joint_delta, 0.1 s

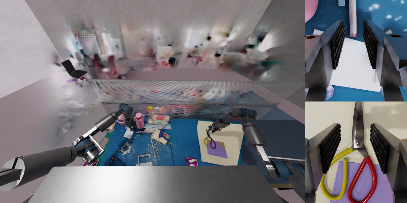R joints 132 -51 -99 -58 36 93 -5, 495 -582 81, 15 -2 -99, -14 -99 0, 35. L joints -123 -95 129 -61 -23 86 56, 524 186 50, 0 -14 -99, -100 4 -1, 22. Torso joints 193. Base. Camera 52 4 866, 75 -1 -66, -1 -100 0

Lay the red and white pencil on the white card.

R500500500500500500500501 L498495498505500498498502 B500500499
